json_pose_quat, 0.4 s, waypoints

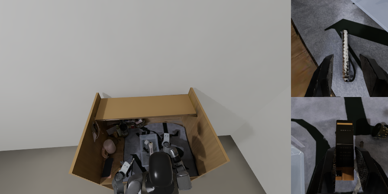R 363 -92 58, 76 -1 -65, -7 -100 -6, 24. L 132 218 69, 67 -30 -67, -49 -86 -10, 35. Camera -93 65 1111, 69 2 -72, 1 -100 -2
{"right": {"position": [0.363, -0.092, 0.058], "rotation": [0.014, -0.908, 0.043, -0.417], "gripper": 0.024}, "left": {"position": [0.132, 0.218, 0.069], "rotation": [0.057, 0.879, -0.254, 0.399], "gripper": 0.035}}

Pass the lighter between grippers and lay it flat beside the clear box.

{"right": {"position": [0.354, -0.075, 0.083], "rotation": [0.040, -0.899, -0.071, -0.429], "gripper": 0.000}, "left": {"position": [0.155, 0.185, 0.091], "rotation": [0.083, 0.836, -0.353, 0.413], "gripper": 0.036}}
